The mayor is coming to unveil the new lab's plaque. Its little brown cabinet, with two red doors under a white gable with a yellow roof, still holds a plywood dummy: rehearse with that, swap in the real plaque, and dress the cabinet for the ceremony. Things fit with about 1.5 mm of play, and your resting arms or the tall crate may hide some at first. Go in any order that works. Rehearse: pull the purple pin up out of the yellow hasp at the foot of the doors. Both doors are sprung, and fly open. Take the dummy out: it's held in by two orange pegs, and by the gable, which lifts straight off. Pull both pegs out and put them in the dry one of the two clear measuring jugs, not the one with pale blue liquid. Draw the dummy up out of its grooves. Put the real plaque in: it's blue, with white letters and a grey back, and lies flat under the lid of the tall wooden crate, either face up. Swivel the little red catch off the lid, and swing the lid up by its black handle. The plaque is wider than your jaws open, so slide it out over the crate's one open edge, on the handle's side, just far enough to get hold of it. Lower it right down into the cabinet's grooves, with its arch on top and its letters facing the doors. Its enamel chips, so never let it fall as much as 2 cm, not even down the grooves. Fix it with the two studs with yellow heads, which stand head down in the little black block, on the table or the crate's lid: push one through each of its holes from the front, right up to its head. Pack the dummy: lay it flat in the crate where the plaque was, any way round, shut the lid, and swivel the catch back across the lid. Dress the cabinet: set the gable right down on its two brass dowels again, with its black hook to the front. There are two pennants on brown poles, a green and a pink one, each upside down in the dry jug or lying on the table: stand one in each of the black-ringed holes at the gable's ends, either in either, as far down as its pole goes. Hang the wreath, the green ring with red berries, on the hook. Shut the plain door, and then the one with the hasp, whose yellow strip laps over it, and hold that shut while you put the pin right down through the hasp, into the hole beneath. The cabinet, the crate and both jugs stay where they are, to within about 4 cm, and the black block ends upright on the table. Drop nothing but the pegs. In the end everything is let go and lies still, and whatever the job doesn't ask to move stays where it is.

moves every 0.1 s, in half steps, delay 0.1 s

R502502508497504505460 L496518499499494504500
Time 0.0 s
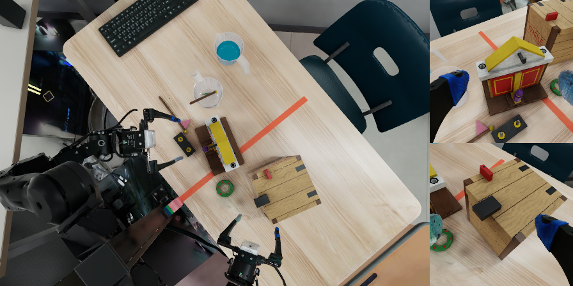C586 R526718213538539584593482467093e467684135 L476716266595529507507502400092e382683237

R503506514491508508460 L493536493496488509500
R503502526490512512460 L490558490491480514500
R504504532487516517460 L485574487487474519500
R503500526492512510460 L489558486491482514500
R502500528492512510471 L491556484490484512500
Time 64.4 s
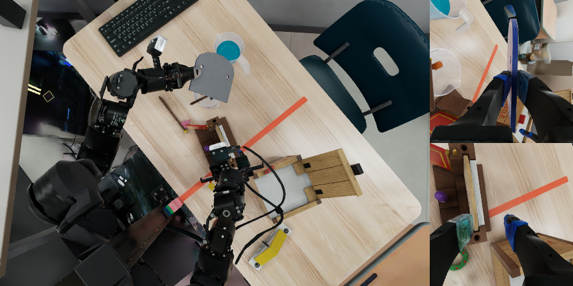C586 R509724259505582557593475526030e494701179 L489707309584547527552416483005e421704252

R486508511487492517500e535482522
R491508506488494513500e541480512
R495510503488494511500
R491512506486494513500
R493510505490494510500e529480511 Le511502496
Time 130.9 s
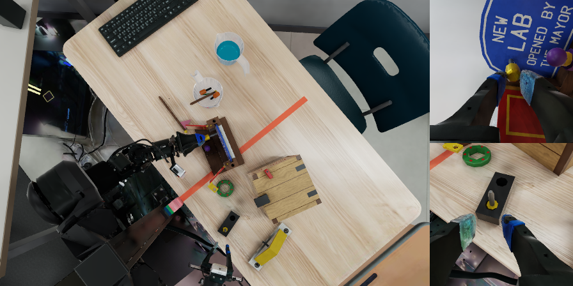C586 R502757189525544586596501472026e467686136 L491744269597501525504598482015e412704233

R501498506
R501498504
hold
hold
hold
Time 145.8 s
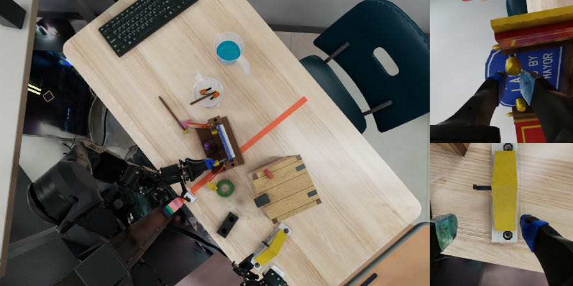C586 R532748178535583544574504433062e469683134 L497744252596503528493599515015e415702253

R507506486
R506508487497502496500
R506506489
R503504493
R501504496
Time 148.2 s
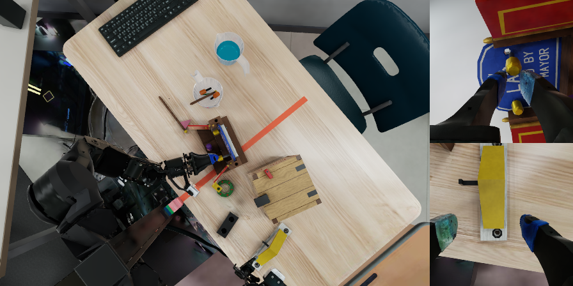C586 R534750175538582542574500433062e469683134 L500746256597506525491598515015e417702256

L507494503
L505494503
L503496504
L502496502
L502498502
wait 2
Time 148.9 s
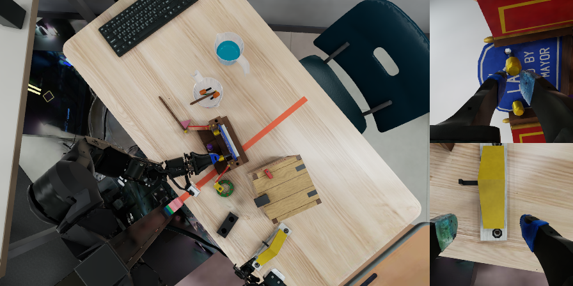C586 R534750175538582542574500433062e469683134 L501746256597505525491598515015e418702256

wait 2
L494500499
L489500496
L485500495
L486502493
L489506494
L489508494
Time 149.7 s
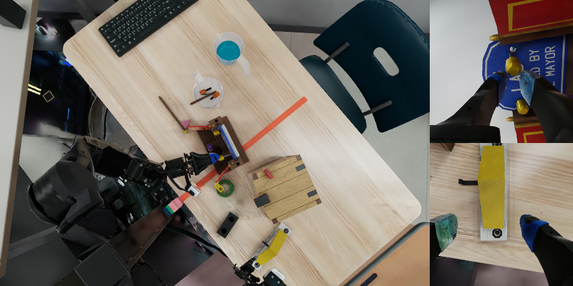C586 R534750175538582542574500433062e469683134 L501744256597504526492598515015e417702256

L489508494
L491508494
L491508494
L491508494
L493506495
L497504495
L499502496
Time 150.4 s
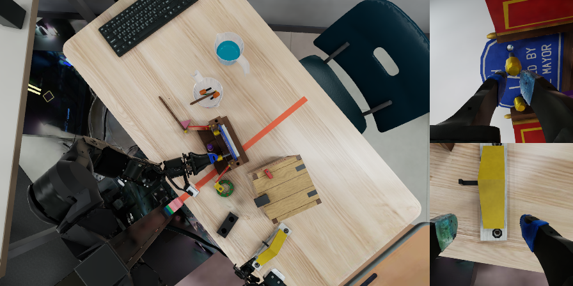C586 R534750175538582542574500433062e469683134 L500745256596504526491598515015e417702256

hold
L502500491500492502490
L506500487500484502490
L513498485498490500490
L518498496
L514498507500496500490
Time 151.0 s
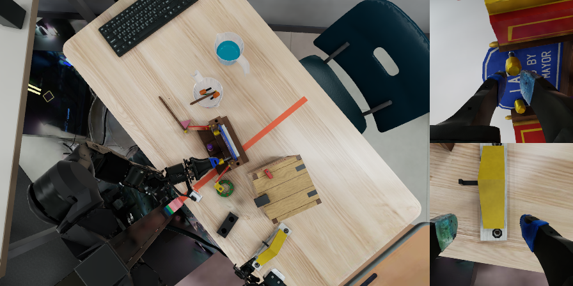C586 R534750175538582542574500433062e469683134 L501745253595505531490599514015e418703253

L513500512
L518498511
L519498513
L516498511
L514498509
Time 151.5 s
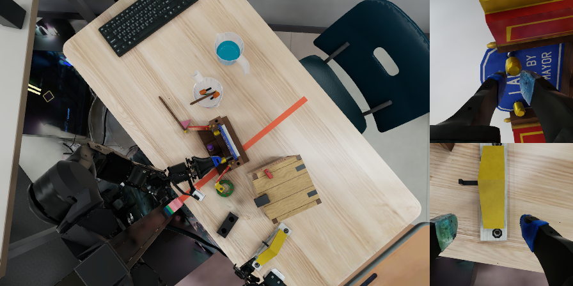C586 R534750175538582542574500433062e469683134 L503745254594505533490599513015e419703253

L509498506
L505498503
L505498503
L505500503
L505500503
L502498502
L502498502
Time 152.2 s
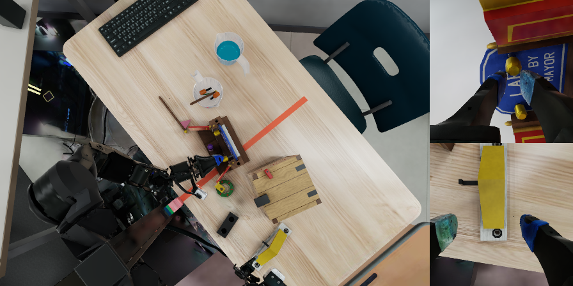C586 R534750175538582542574500433062e469683134 L504745255594505533490598514015e420703253

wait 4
L505500503
L507500505
L511500504
L511500504
L507500503
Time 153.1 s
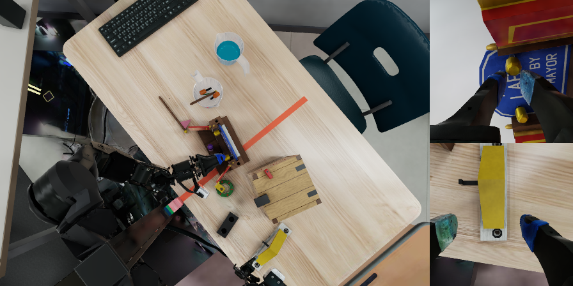C586 R534750175538582542574500433062e469684134 L506745256594505533489598514015e421704253

hold
hold
hold
R505516505 L507500503
R513534512 L511500506
R511540516 L516500507
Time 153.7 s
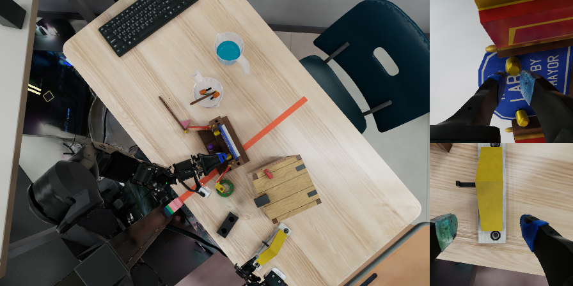C586 R535751176538582542574500433062e470685135 L507745257594505533489598514015e422704253

R511538514 L516500507
R511534512 L509500504
R511532512 L504500501
R506520509500498500460 L504500501500500500524
R502508502500498500460 L504500501500500500524
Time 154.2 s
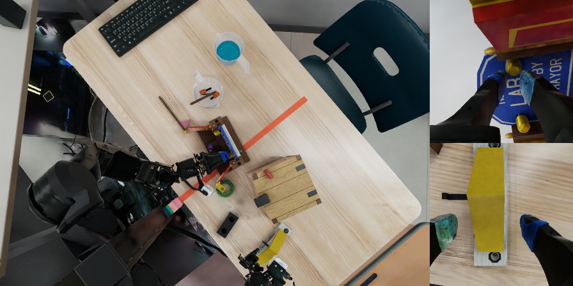C586 R538759179538582543574500433055e475690139 L509745257594505533490599514017e424704253

R500502498498500500460 L503498504502500500518
R500500500498500500469
R498500500500500500469
R498502498498500500469
hold
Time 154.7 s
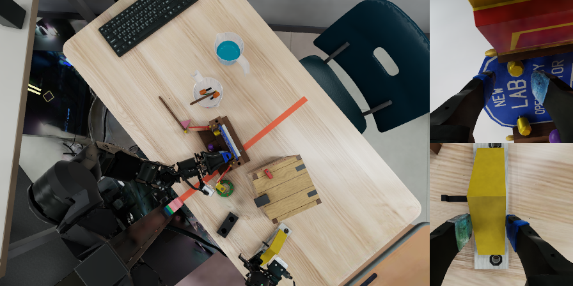C586 R539760179538582543574500433032e475690140 L509745258594505533490599514037e424704253

hold
hold
L482502489
L462504481
R500476500 L450504473
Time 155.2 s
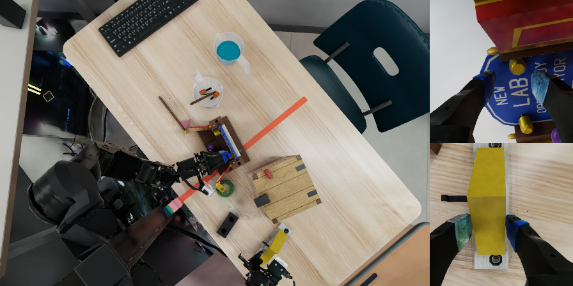C586 R539760179538582543574500433032e475690139 L508744258594504533490598516037e423704253

R500458500 L453504471
R504450501 L462500473
R511464504505500495490 L478500482
R509470504 L489502488
R505470503 L496500493
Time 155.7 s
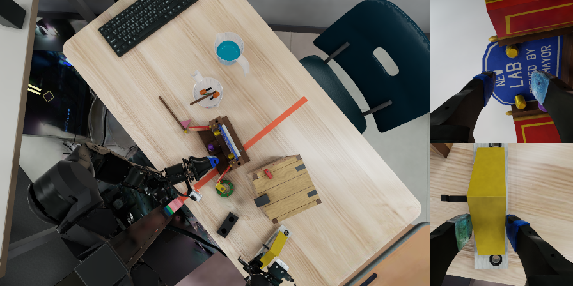C586 R537754179537583541575500433032e474687137 L500745254594505533490598515037e417703253

R509468504 L496500493
R509472504 L496500493
R507476503 L495502493
R507476503 L495502495
R507476503
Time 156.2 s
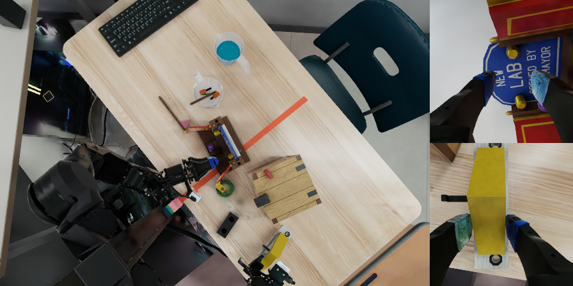C586 R537749179537583542575500434032e473686135 L500745253594505533490598515037e417703253

R507476503
R507482503
R509488502
R507492503
R507492503
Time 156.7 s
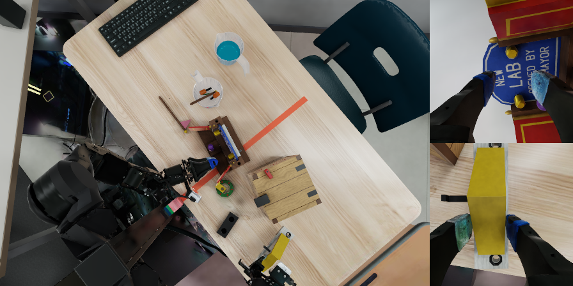C586 R537746179537583542575500434032e472685135 L500745253594505533490598515037e417703252

R507492503
R507492503
R505494503
R503496504
hold
hold
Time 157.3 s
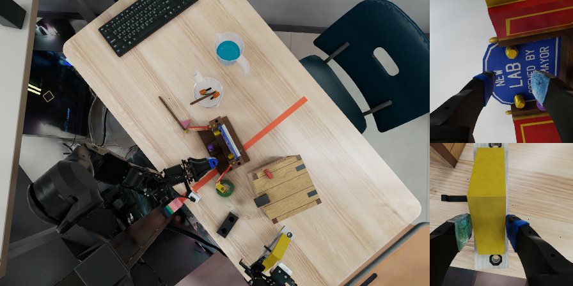C586 R538746179538582542575500433032e472684134 L500745253594505533490598515037e417703253

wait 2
R476484494498492500490 L485498515494496499463
R451470489496484501490 L468494533486490501462
R437464490494478501490 L467496539486488501477
R438460496496476501490 L478496535490490500500
R438458498496476501490 L484498534490492500500
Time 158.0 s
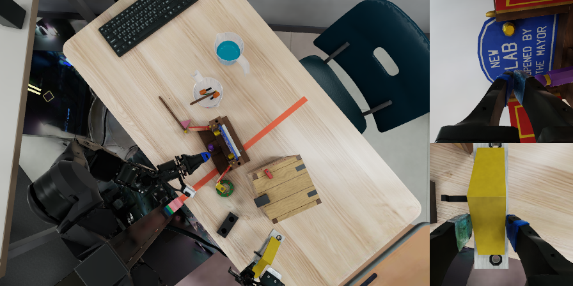C586 R529740177533584544581498442032e467678130 L494744258592509538488599506000e413701255

R463474499498486500490 L490498522494494499500
R466474513500486502490e497466484 L493500528494494499500
R456462523499478504490e499460484 L495504536489492498500
R450460526499474504490 L494504544491492498500
R465464540501476504490 L503502536496494499500
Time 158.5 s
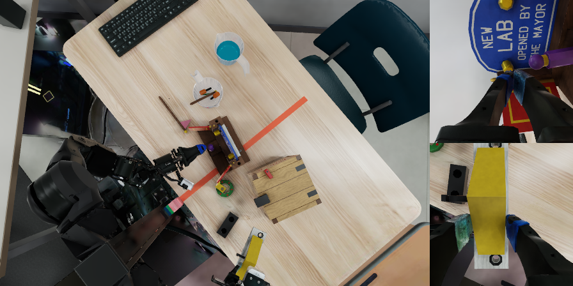C586 R517729181522584549591499460032e466668126 L491746265590513542488599495000e410700257

R472470553499476506490 L511500535498494498500e500504492
R478468562501474504490 L514500532e502506487
R485476566502476502490 L512502528498492500500
R489484569502478502490 L513504516
R490484571500478502490 L521500512
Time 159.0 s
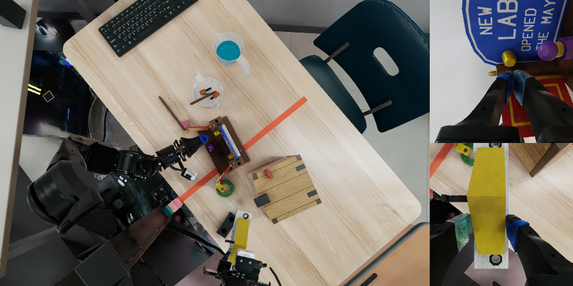C586 R512723194510585552597503478032e475667125 L493746271589513544489599494000e411700257

R492490542500484500490 L517498513
R496494544500484500490 L513496514
R497496558498484500490 L513498512e501506485
R500492569500480498490 L517496513e503508483
R498500539498486500490 L507498513
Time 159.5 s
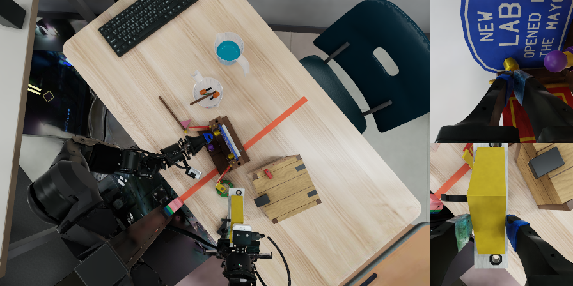C586 R510719212500584554600503496032e494672132 L497745273589512544489599494000e412701256

R500500541498488498490 L505502507
R499502557498484498490 L510504508
R497496576502480500490 L512502510
R499498547500486500490 L510498510
R499500545500488498490 L508496511e501506485
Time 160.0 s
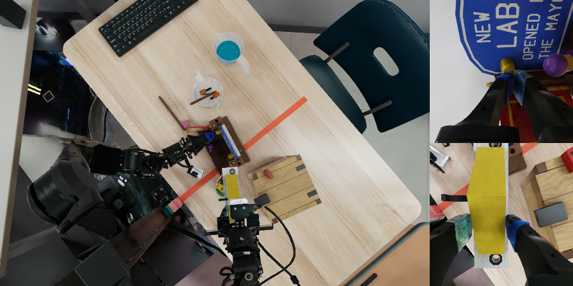C586 R510719224494584554600503508032e503682143 L498747272589514544488599493000e413701255

R497504558500482498490 L508494511e501506484
R493500577502478500490 L506496509
R499502545500488500490 L504496507
R497502545500488500490e525500544 L490496500
R493504558500482498490e531498561 L474496491
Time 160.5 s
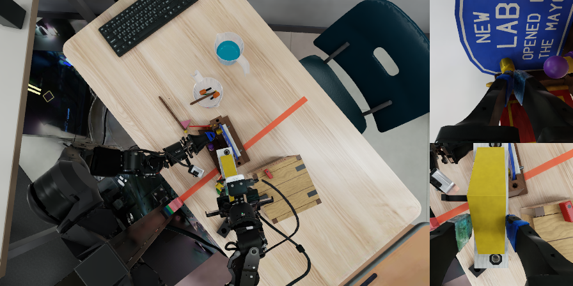C586 R509719237488584553598501521032e507689158 L498746273589514544488599493000e412702253

R491500575502478500490 L462498483
R493502546500486500490 L469504486
R494502544500488500490 L471500477496502503500
R493504558500482500490e522486557 L467492468492502502500
R488500574502480502490e524480571 L459494459491502504500e455484478
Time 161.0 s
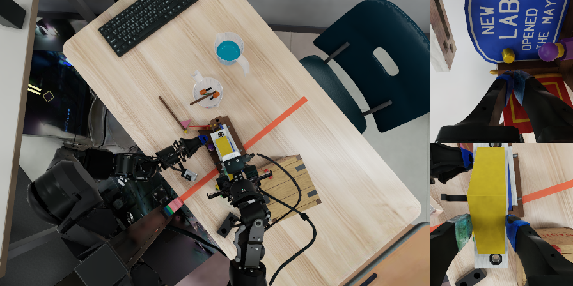C586 R507718251480583552594500535032e512689171 L492745270588513545489599492000e407700252

R494510552502486500490 L455488450483504507500e447478480
R494520532500490500490 L453482446475502507500
R496526523498492500490 L454476444474504505500
R497514517 L458484441474506505500
R499504506e513486504 L462492442477506507500
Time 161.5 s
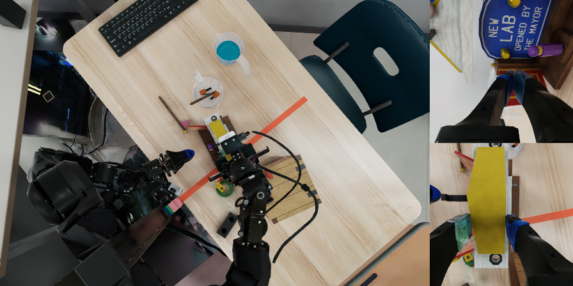C586 R506721262474582551589501545032e514687182 L482741258589524540485596476000e395694250

Re516482497 L469498447481508506500
L475496458484506503500
L480498469490504502500e480486482
L484496473490504500500e481488477
L484496483492500500500
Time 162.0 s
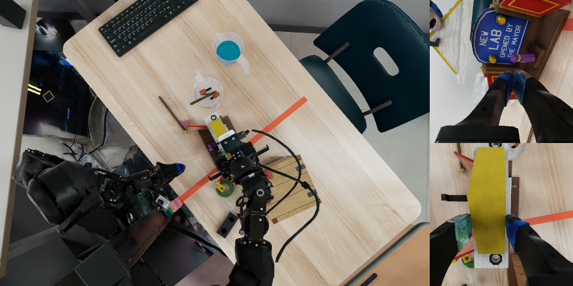C586 R506721262474582551589500546032e516685182 L475740248590531531480591465000e390690249

Re512486498 L489494484494500499500
Re514484497 L491496485494502501500
L491494485494502499500
L491494485494502499500
L489496484492502500500
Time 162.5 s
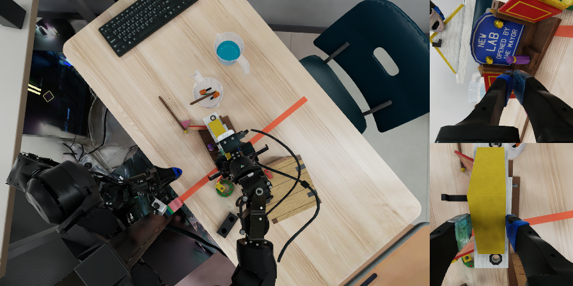C586 R506722262474582550589500546032e517684182 L473739245590533530480590460000e388688247

L491498487e488492482
L494500491e490494480
Re510488498 L496502491
Re508490498 L498502492
L498502490
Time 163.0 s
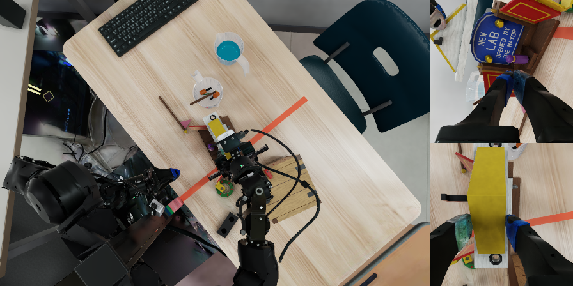C586 R506722262473582551589500546032e518683182 L472738244590533529482589457000e386687245

L498500492
L498500492
L498502492
L498500492
R504504497500502500490 L498500492
R509504496502506500490 L498500492
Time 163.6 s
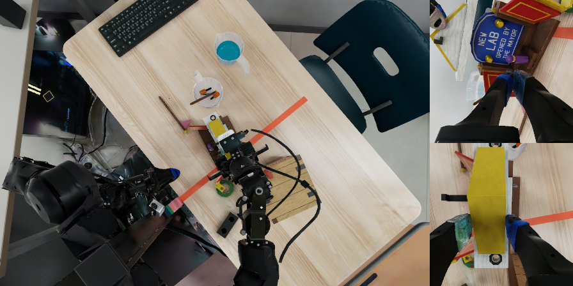C586 R506722262474582551589500546032e518683182 L472738244590533529482589458000e386687245

R513506493500508498490 L498500492
R507506495 L498500492
R500506498 L498502492
R500512498 L498502492
R498514498 L498500492
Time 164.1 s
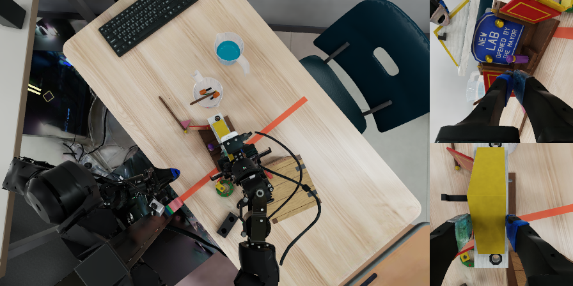C586 R508723262476582552591499542032e518683181 L472738244590533529482589458000e386687245

R498514500e506492499 L498500492
R498514500e506492499 L498500492
R502510500 L498500492
R502512500 L498500492
R500514500 L498500492
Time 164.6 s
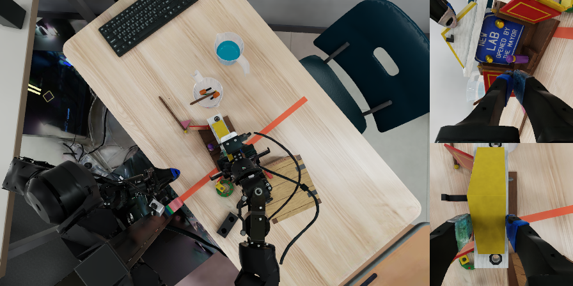C586 R508726262476582552591499542032e518682181 L472738244590533529482589458000e386687245

R500514500 L498500492
R496514501 L498502492
R494514501 L498502492
R496512499e504496501 L498500492
R496514501e504496501 L498500492
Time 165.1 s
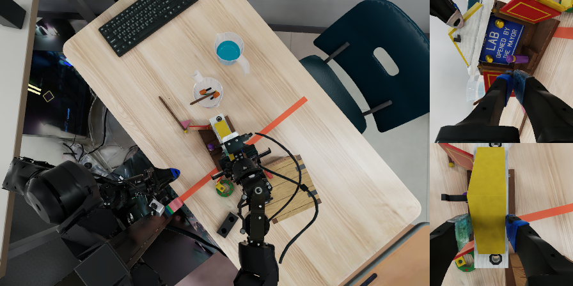C586 R508729262476582552591500542032e518683181 L472738244590533529482589458000e386687245

R500514502 L498500492
R500512500 L498500492
R498512500 L498500492
R498516500 L498502492
R500514500 L498502492
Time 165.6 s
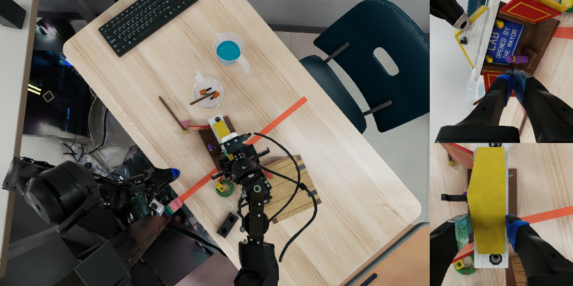C586 R508731262476582552591500542033e518683181 L472738244590533529482589458000e386687245

R500508498 L498500492
R500508498 L498500492
R500508498 L498500492
R500508498 L498500492
R500508498 L498500492
R500508498 L498500492
R500508498 L498500492
R500508498 L498502492
R500508498498500500525 L519500504490502500540
R500508498498500500525 L540498518477502498540
R499508496498500500520 L560490535470498492528
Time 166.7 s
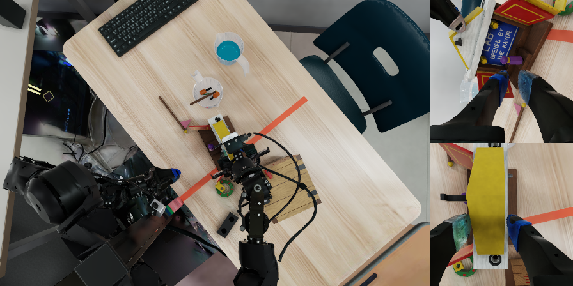C586 R509732262476582552591500542053e518683181 L475739243590537523479583449030e387688246

R495506497 L567488552469492490509
R500482488 L556492546469490488500e524522507
R506456480 L540494539469486488500e520518500
R512454469504506499460 L516510527468484492500
R517460464508514498460 L504518520468484492500
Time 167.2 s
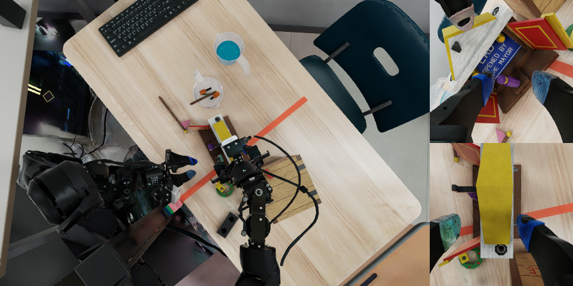C586 R508729259475582552591501542049e518682178 L485739248592536517487565425039e391692248

R508494445506522501460 L490532522468484492500
R500518437509530502478 L485540525468484492500
R495516456507518503495 L487532527483488497500
R491510457508518500500 L495534538483488497500
R494508450514526497500 L502544549472486493500
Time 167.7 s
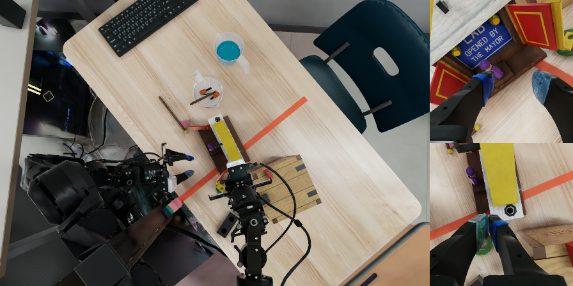C586 R510729247486578561597499523000e516681161 L482746249593535514498542409039e393693247

R490518449504518501500 L502538549483488497500
R483514454504518501500 L511526547484490499500
R483512446509526496500 L522522547473488495500
R482514449504520499500 L519516545483488495500
R484526469501522504500 L519506535483488497500
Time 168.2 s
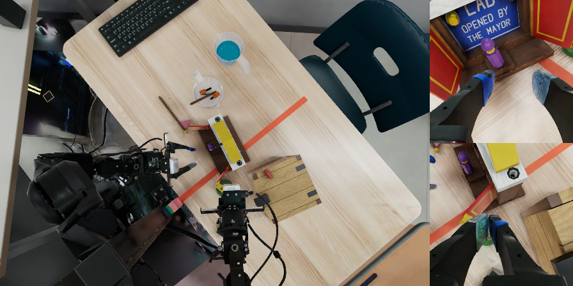C586 R508733234501574567600497502000e511679148 L484754256593534512506520402039e398697247

R494538481503530505500 L521502524471488496500
R493554493502528512500 L521498524479488496500
R504554511502522510500 L514498522490492500500
R509544516502518508500 L509498516492494500500
R508534511499514506500 L507496517496494499500
